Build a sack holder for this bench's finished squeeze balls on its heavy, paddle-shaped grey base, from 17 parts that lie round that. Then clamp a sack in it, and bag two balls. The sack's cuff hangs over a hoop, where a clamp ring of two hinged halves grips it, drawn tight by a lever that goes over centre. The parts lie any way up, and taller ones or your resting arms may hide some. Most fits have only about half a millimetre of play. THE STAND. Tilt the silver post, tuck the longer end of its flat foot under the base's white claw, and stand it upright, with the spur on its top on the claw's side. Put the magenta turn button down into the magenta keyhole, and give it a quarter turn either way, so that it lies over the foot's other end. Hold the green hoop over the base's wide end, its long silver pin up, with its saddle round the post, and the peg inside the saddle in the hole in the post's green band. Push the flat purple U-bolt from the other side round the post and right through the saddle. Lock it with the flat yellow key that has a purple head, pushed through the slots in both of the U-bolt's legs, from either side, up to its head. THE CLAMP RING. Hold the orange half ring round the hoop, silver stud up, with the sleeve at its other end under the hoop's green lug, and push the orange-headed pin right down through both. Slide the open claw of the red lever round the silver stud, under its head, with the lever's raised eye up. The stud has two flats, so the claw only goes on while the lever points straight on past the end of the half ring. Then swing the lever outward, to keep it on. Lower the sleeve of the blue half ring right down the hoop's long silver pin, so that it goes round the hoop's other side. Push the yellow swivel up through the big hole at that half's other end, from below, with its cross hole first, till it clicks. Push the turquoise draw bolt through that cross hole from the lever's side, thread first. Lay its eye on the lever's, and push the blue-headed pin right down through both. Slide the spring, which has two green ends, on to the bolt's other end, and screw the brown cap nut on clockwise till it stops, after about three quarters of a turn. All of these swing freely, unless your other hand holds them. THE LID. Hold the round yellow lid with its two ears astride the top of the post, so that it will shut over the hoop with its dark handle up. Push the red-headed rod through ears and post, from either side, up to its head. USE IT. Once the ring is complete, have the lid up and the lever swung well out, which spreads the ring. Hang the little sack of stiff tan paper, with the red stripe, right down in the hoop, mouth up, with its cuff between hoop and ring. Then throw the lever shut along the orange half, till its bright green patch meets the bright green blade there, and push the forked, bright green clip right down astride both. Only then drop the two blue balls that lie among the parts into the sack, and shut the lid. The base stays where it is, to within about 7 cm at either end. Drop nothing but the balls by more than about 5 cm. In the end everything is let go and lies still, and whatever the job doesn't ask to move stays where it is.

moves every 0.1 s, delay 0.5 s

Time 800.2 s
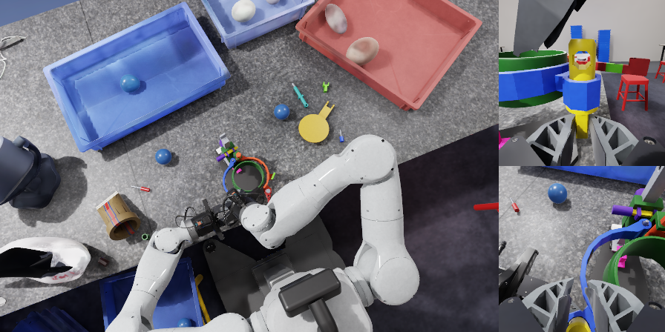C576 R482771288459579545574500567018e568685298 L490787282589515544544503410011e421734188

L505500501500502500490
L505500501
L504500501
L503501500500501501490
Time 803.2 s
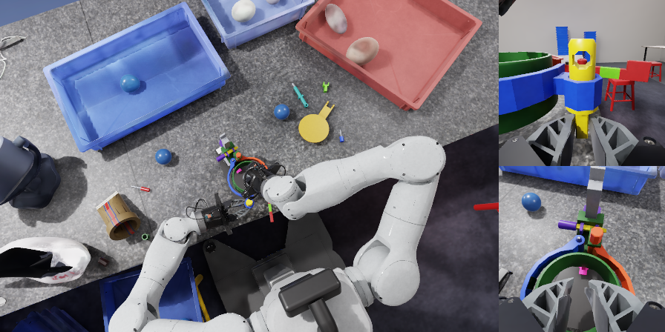C576 R499764309459579546575500567018e597683296 L499788285593514535535502406011e422738195

R524496530501503501500
R524498528500503500500
R524500529500504500500
R524501529500504500500
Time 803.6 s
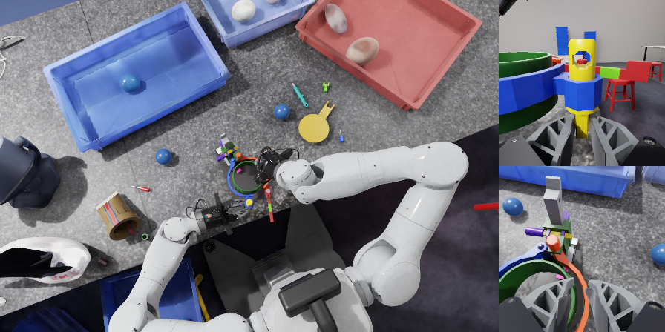C576 R508762320460579546576500565018e609685293 L499788285593514535535502406011e422738195

R524502529500504500500
R524503529500504500500
R524506528500503500500
R524508528500503500500
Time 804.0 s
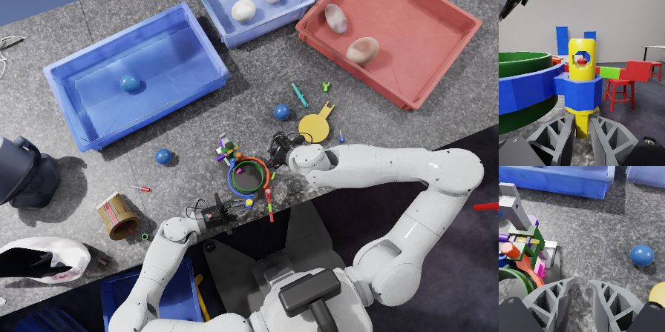C576 R517761330461578548578500563018e617688290 L499788285593514535535502406011e422738195

R524512526499504500500e505503497
R523516525499504500500e503502498
R523515526500503499500
R522518525500503499500
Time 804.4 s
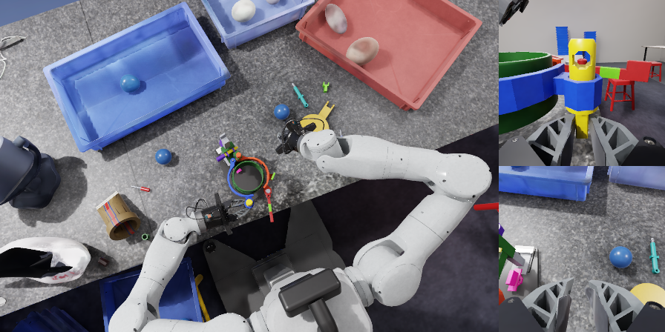C576 R527761344463578551581500559018e622691287 L499788285593514535535502406011e422738195

R522523523499503500500
R521525522499503500500
R521527521500503499500
R519529519500503499500
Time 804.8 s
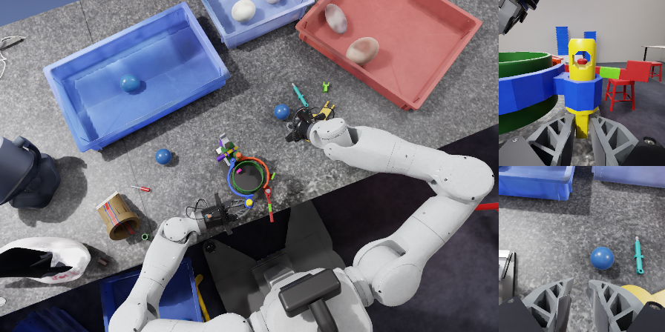C576 R536766354465578552583500556018e625693286 L499788285593514535535502406011e422738195

R518530518499503499500
R517530518
R517531517499502499500
R518532516
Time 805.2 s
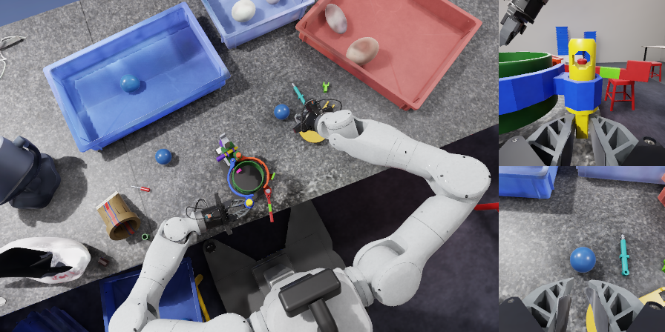C576 R543774364466577554585500552018e624696287 L499788285593514535535502406011e422738195

R517532516499502499500
R517532516
R516530514499502499500
R512521509
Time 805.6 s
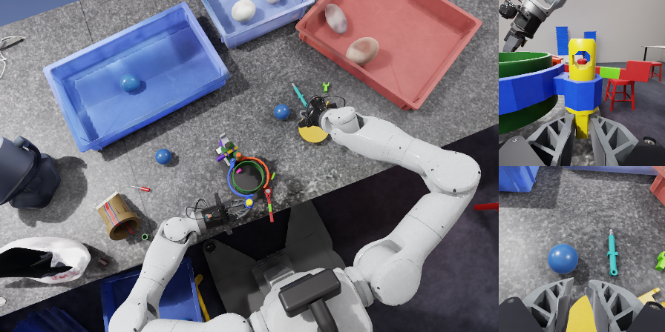C576 R549783371468577555587501550018e622698289 L499788285593514535535502406011e422738195

R507517507
R504516508
R504516508
R503514506500501500500
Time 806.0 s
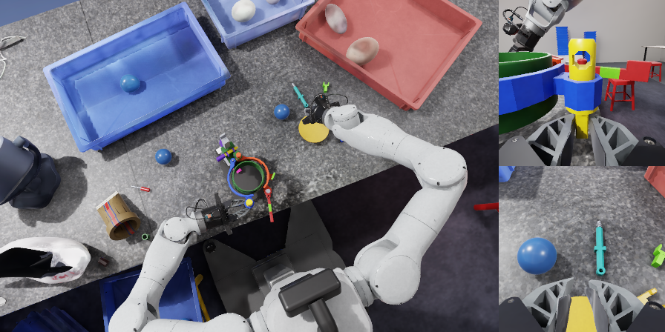C576 R556796379469577556588501548018e618702293 L499788285593514535535502406011e422738195

R502511505
R501510503
R501507502
R501506502
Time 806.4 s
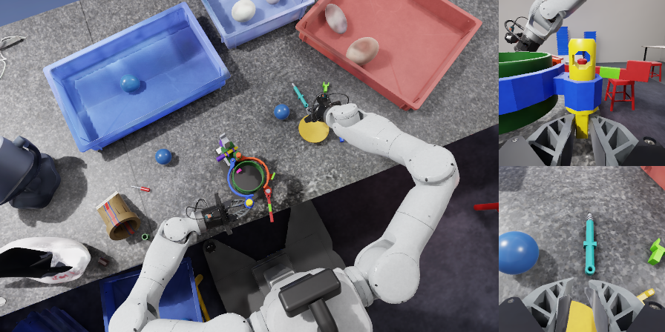C576 R558801382470578555588501547018e615704295 L499788285593514535535502406011e422738195

R501506502
R501506502
R501507502
R500505501
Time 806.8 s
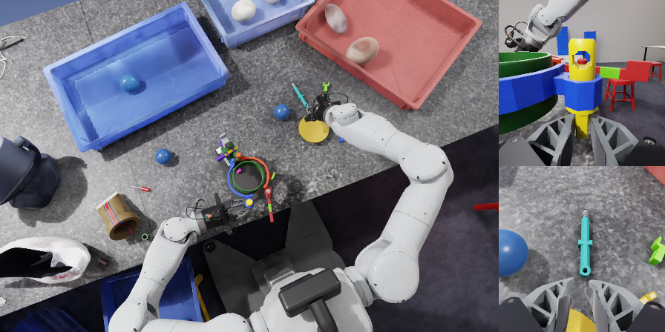C576 R559805384470577556589501546018e612706296 L499788285593514535535502406011e422738195

R500503500
hold
hold
R499502499
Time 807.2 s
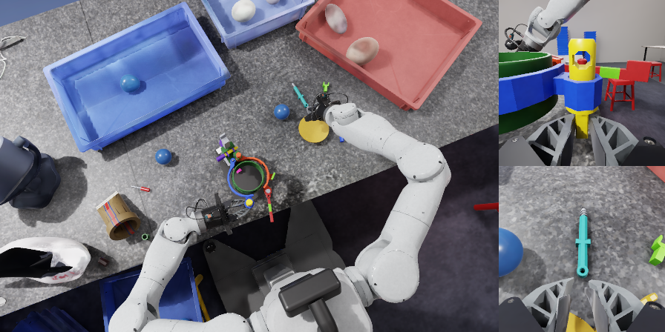C576 R559806385470577556589501546018e611707297 L499788285593514535535502406011e422738195

R499502499
hold
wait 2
R495505509
R492510517500500499500
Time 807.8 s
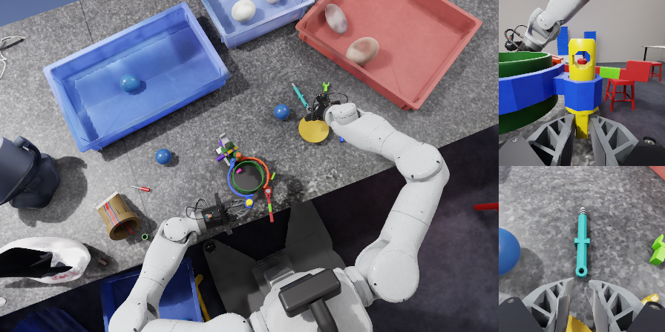C576 R559807385470578556589501546018e610708297 L499788285593514535535502406011e422738195

R493509513
R496510508
R497511508
R497511507
R497510506
R498507504
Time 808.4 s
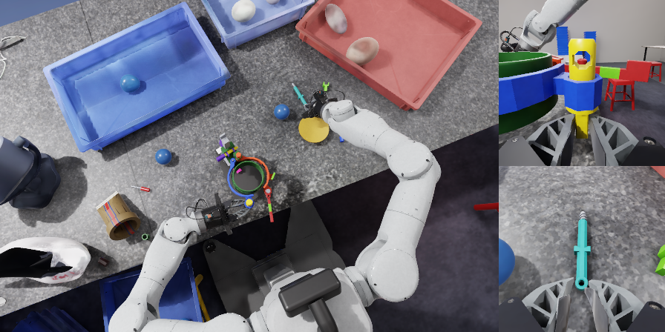C576 R556810390471577556588500547018e605710299 L499788285593514535535502406011e422738195

R499506503
R499505503
R499505502
R499504502
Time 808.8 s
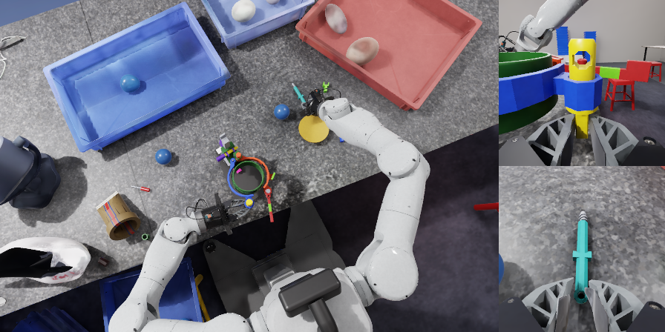C576 R555813393471578556589500546018e601713301 L499788285593514535535502406011e422738195

R499504502
R499505502
R499503501500500500483
R500502500500500499483
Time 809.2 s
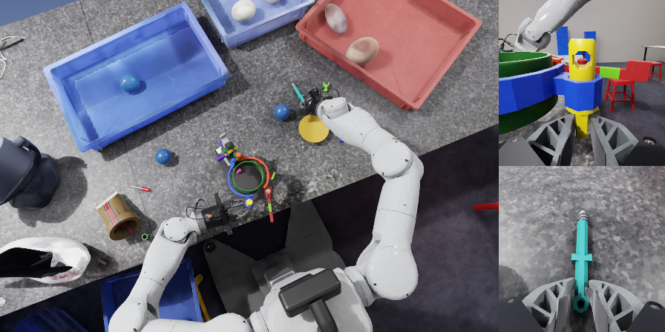C576 R554815394471578556589500546018e598716301 L499788285593514535535502406011e422738195

R500501500500500500489
R501500500500500500489
R501500500500500500489
R501501499
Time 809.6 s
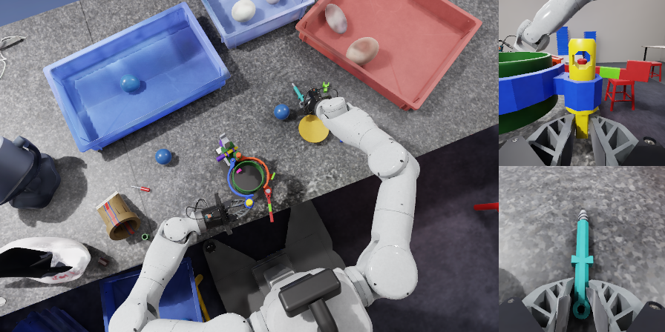C576 R554816395471578556589500546015e597717302 L499788285593514535535502406011e422738195

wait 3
R499478496500498500490
R498455493500496499490
R494442487501491501490
R489445477501486501490
R490449471501484501490
R489448471501483501490
R490450470501484501490
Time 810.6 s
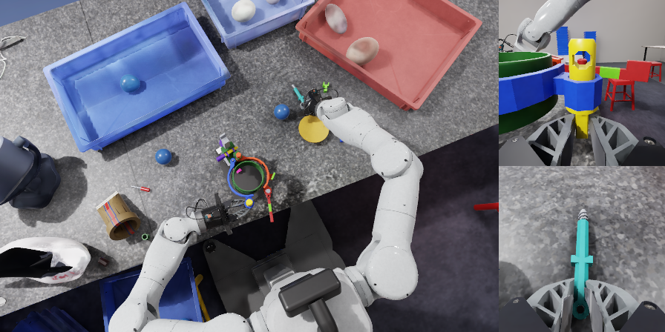C576 R554813393471579554588499548013e599714301 L499788285593514535535502406011e422738195

R488451469501484501490
R487456464501483501490
R486460460502482502490
R488471462501485502490
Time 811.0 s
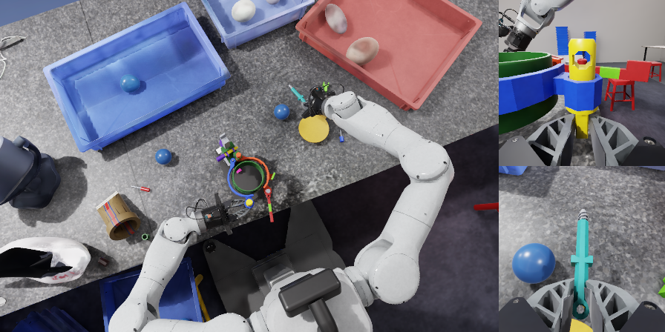C576 R550790381459579546574499568013e613699295 L499788285593514535535502406011e422738195

R489479467500488501490
R490483469501488500490
R493488482501493500490
R493491480500493501490
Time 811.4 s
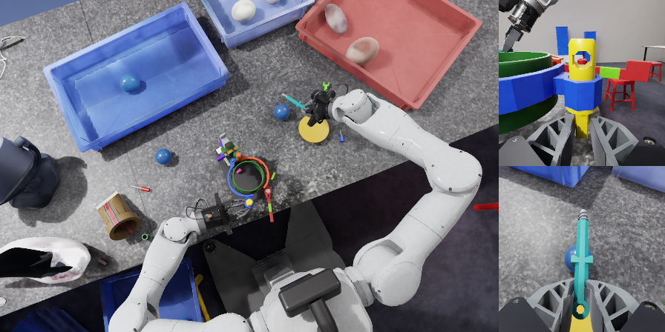C576 R546774366448578535554499584013e623693287 L499788285593514535535502406011e422738195

R491491471500490500490
R490490466500489500490
R493492480501493501490
R493495480501493501490
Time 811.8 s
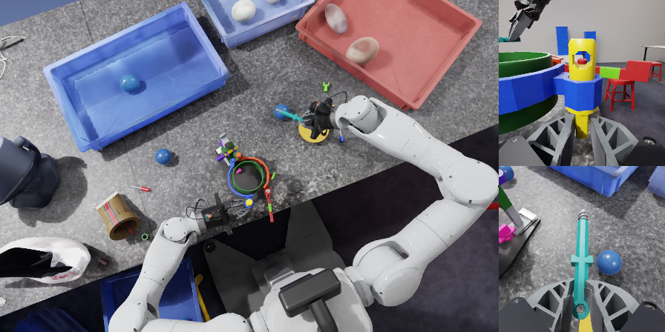C576 R542768354444578527541498591013e629692282 L499788285593514535535502406011e422738195

R491496471500490500490
R489496465500489500490
R494497480501494500490e506507495
R493498479500493501490
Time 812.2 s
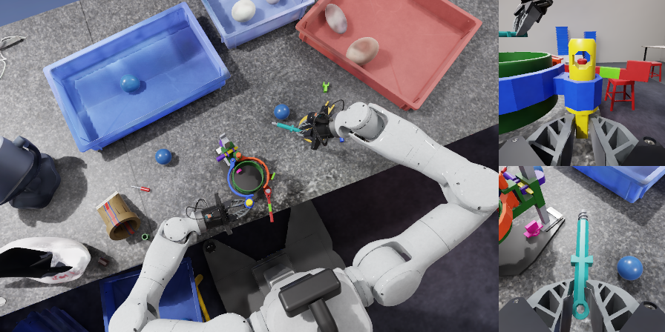C576 R539765343440578519529499596013e632693279 L499788285593514535535502406011e422738195

R491498470500490501490
R489499464500489500490
R493498479500494500490
R493499479500493500490
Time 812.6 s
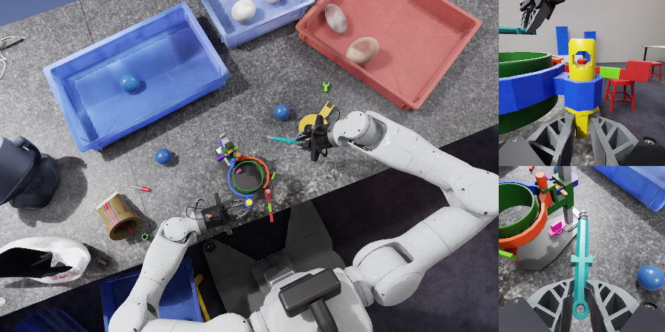C576 R536764333439578512517498598013e634695277 L499788285593514535535502406011e422738195

R492500471500490500490
R489500464500489500490
R493500479501493500490
R493501479501492500490
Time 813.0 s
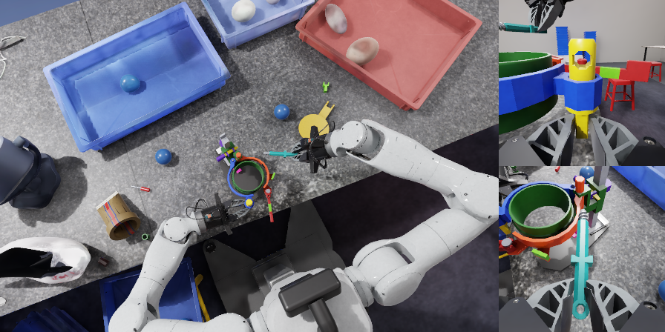C576 R533764321438578504504498600013e636697275 L499788285593514535535502406011e422738195

R492503473500490500490
R492504470500490500490
R495504477500492500490
R496508484500493500490
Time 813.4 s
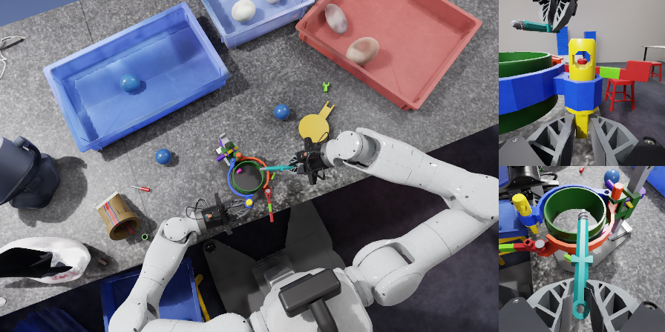C576 R529765310438578496492498600013e636697275 L499788285593514535535502406011e422738195

R497512490500494500490
R499513492499495499490
R499511494499495499490
R500509497500496500490
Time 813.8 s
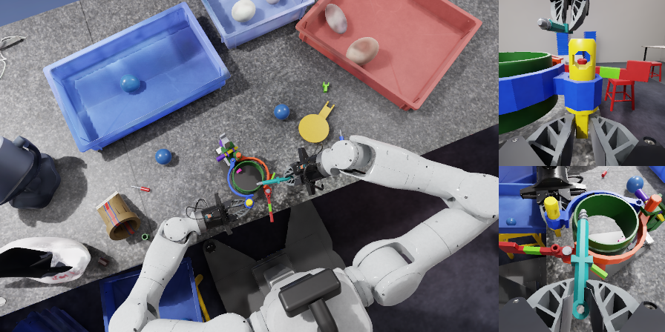C576 R527766301438578490481498598013e635696276 L499788285593514535535502406011e422738195

R500507498
R500506498500498499490
R499505497
R500505498500498500490
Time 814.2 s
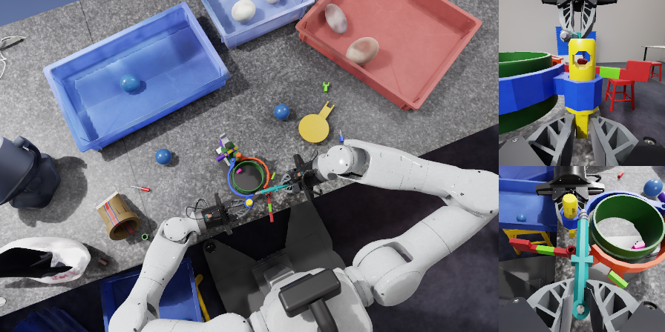C576 R525770296440578484471498596013e633694278 L499788285593514535535502406011e422738195

R499505498500497500490
R500504498
R500502500
hold
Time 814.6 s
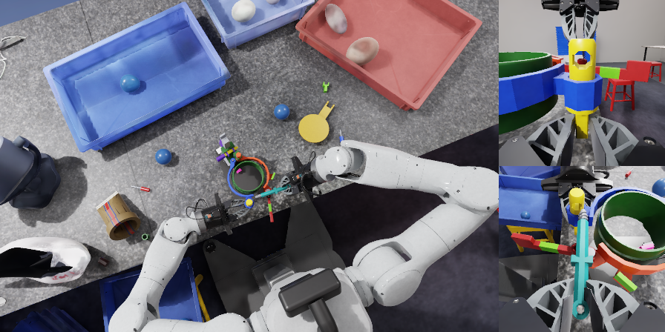C576 R525772295440578482469498595013e632694279 L499788285593514535535502406011e422738195

hold
hold
hold
hold
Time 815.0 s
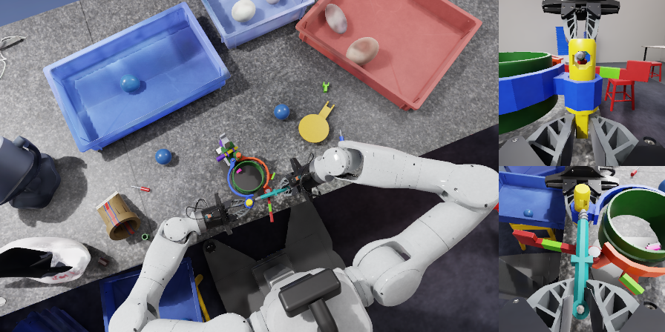C576 R525774294441578480466498594013e630693280 L499788285593514535535502406011e422738195

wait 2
R497500499
R495499498500499501490
R496499497
R496500498
R495500498
R495501497
R496501497
R497500497
